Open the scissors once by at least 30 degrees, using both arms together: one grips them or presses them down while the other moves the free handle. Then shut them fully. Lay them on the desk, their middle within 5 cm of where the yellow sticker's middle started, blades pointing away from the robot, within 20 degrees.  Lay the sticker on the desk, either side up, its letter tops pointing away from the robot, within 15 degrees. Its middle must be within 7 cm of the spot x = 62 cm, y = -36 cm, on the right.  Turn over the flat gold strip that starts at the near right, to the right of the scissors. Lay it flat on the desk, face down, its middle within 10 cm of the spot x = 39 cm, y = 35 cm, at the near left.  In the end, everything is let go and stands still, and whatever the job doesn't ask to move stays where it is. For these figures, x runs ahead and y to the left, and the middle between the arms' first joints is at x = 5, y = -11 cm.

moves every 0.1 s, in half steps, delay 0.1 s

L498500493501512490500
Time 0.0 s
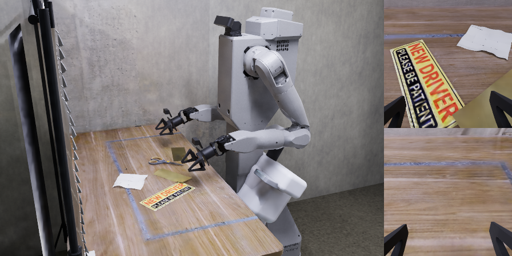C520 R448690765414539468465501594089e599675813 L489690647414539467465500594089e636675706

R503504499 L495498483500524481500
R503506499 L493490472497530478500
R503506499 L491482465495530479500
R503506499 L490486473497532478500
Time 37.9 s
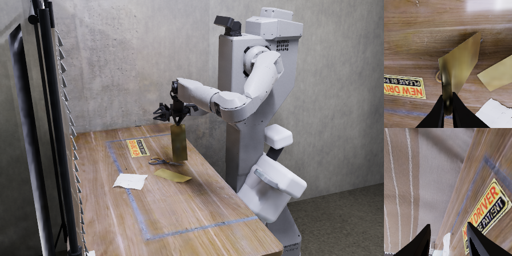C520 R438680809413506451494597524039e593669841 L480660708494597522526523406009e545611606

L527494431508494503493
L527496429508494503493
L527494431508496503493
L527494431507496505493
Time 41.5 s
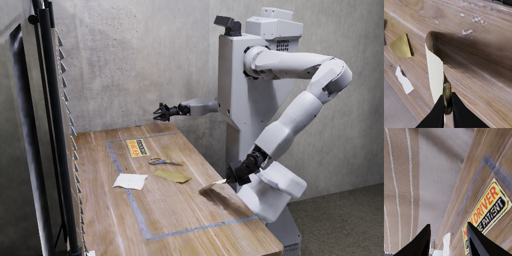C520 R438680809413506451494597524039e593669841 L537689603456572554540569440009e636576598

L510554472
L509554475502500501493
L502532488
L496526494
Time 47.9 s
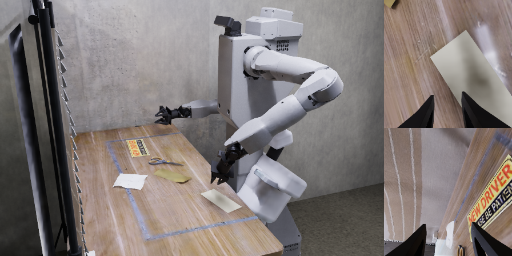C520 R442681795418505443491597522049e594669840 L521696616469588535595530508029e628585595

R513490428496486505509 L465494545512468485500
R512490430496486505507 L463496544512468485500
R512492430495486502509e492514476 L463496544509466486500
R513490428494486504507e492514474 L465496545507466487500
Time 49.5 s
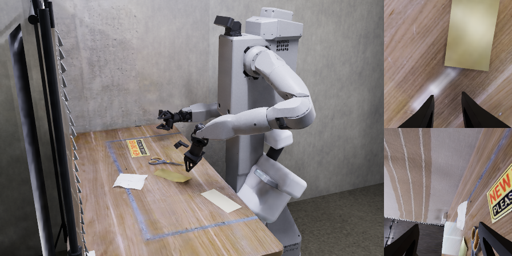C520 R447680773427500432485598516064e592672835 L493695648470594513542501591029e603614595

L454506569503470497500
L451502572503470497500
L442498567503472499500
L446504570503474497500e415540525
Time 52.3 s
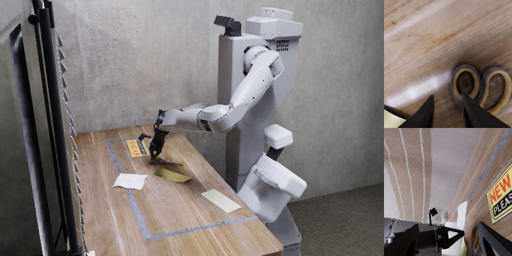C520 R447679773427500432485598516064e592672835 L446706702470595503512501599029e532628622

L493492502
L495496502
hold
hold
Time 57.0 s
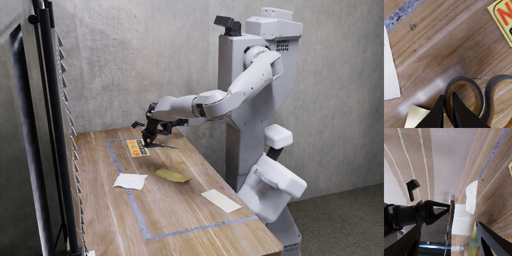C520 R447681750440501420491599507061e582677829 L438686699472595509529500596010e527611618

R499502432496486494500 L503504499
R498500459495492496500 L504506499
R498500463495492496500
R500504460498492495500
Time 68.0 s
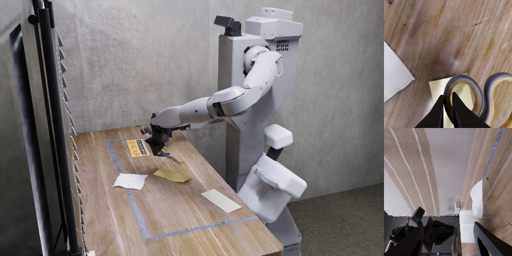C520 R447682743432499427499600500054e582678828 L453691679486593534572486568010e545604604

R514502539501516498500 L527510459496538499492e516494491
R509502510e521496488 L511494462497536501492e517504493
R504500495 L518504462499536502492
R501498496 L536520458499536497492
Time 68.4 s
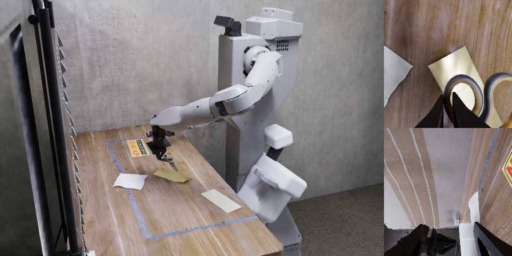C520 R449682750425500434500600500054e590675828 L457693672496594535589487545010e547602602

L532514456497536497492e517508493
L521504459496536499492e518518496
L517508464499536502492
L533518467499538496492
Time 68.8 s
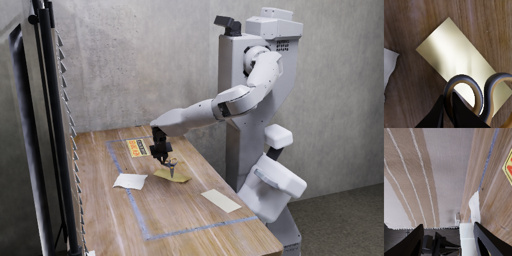C520 R449682750425500434500600500054e590676827 L462695664505594533597488519010e549602601

L528514468499538497492e515522499
L518504468500538500492e519532500
L520508469502538501492
L536524464499538496492
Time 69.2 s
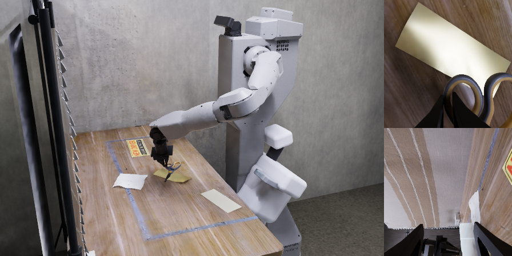C520 R449682750425500434500600500054e590676827 L466696659514594530599488491010e551605601

L535522466498536495492e519528500
L526510469498536499492e523536502
L525512473500538500492
L536522470499540496492
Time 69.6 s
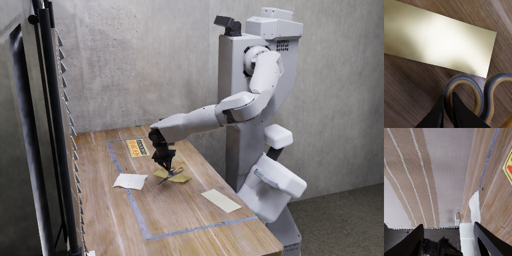C520 R449682750425500434500600500054e590676827 L471698653522595524593488464010e554609601

L529516472499538497492e516530503
L521508471498538499492e520534505
L524516475502538501492
L532528475503536499492
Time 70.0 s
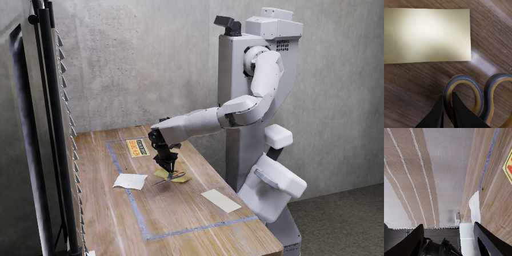C520 R449682750425500434500600500054e590676827 L474699647527595517579489439010e556613601

L522538480510530508492
L506540483516526516492e534528499
L505526485511514510492e529528502
L517532489504508499492
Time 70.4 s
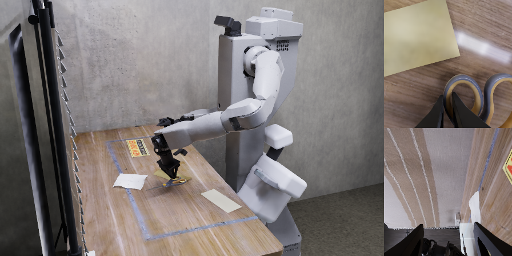C520 R449682750425500434500600500054e590676827 L476705644524595518565499424010e560616601

L518536496501506498492
L508530496500506500492
L505522498
L502518501500504500492
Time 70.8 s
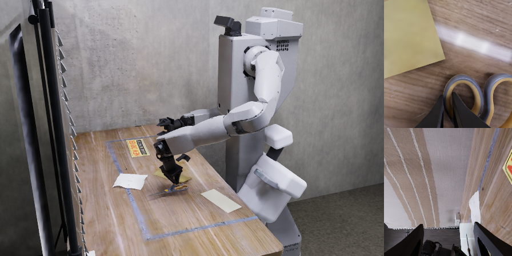C520 R449682750425500434500600500054e590676827 L480711642525595518562499421010e562618601

L502518501500506500492
L502512501
L506512500500508500492
L510514497500512500492
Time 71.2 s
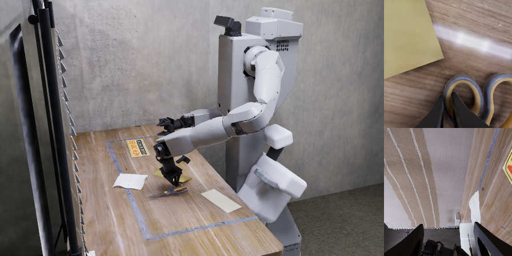C520 R449682750425500434500600500054e590676827 L479713641525595518559500419010e562619602

L508510496500508500492
L504506499
L504504501
L504504501
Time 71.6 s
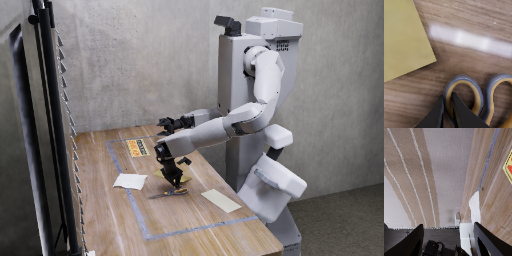C520 R449682750425500434500600500054e590676827 L480714641525595517555500417010e562620602

L502504501
hold
L502502501
L502502501
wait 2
L501502503500500500519
L501502503500500500519
L502500501501500498515
hold
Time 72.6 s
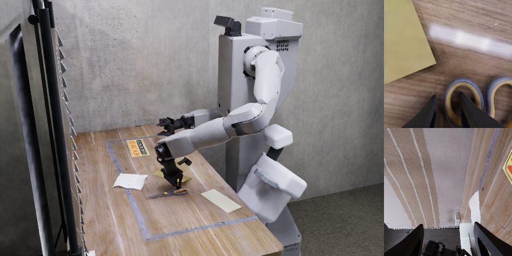C520 R449682750425500434500600500054e590676827 L481715641525595517555500417025e562620602

L496496499
hold
hold
hold
hold
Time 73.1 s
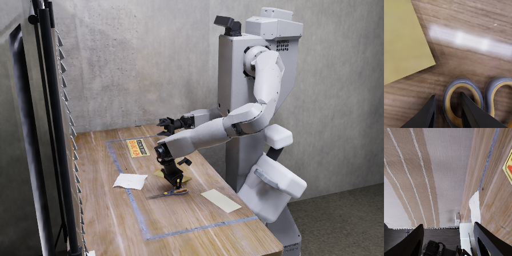C520 R449682750425500434500600500054e590676827 L481715641526595517555500417026e562620602

L500472500
L500444500
L495416509495492509516
L491400514488482515516
L499396521486476516528
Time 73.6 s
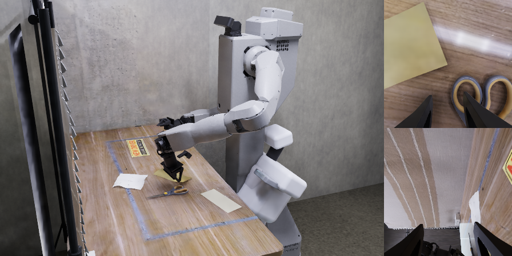C520 R449682750425500434500600500054e590676827 L480704644523596516558500419036e564616600

L503400529486474516521e536474481
L504440518492484510511e525490490
L505482504
L513512492
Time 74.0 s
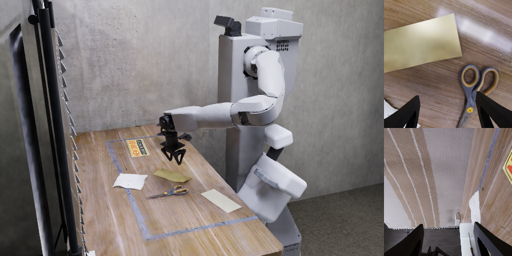C520 R449682750425500434500600500054e590676827 L478687650511599512568501427059e568611597

L508508494
L502502494
L499500496
hold
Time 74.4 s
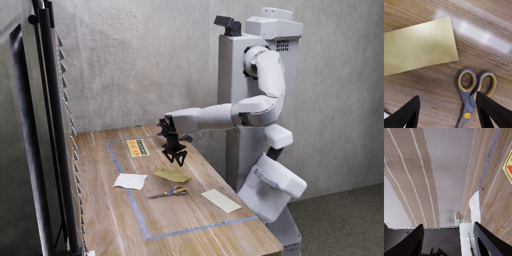C520 R449682750425500434500600500054e590676827 L480688649513598512568500427059e569611597

hold
hold
hold
hold
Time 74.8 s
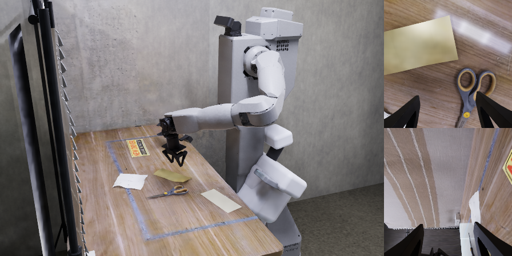C520 R449682750425500434500600500054e590676827 L480688649513599512568500427059e569611597

hold
hold
hold
hold
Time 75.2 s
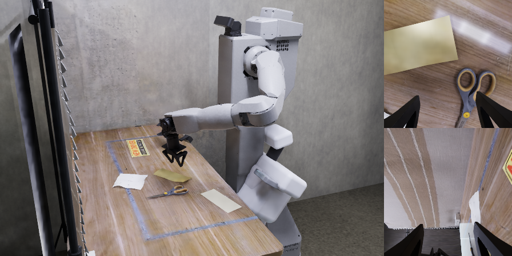C520 R449682750425500434500600500054e590676827 L480689649513599512568500427059e569611597

hold
hold
hold
hold
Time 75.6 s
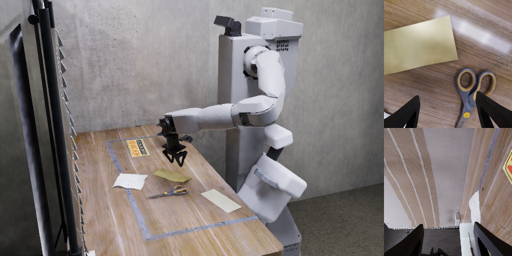C520 R449682750425500434500600500054e590676827 L480689649513599512568500427059e569611597

done
